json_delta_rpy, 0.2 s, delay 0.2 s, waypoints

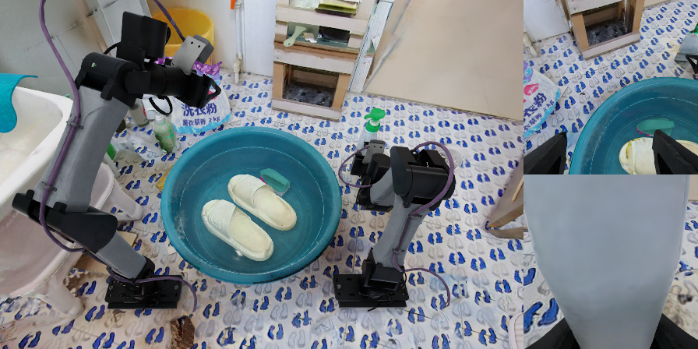R 435 -374 82, 95 -16 -28, -16 -99 0, 40. L 353 119 433, 63 -52 -58, -63 -77 1, 56. Camera -193 2 855, 57 -2 -82, -1 -100 1

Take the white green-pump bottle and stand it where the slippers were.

{"right": {"position": {"x": 0.5, "y": -5.1, "z": -0.9}, "rotation": {"roll": -0.2, "pitch": -3.5, "yaw": 0.8}, "grip": 0.00}, "left": {"position": {"x": -0.2, "y": 0.1, "z": -0.2}, "rotation": {"roll": 0.3, "pitch": -0.2, "yaw": 0.3}, "grip": 0.63}}
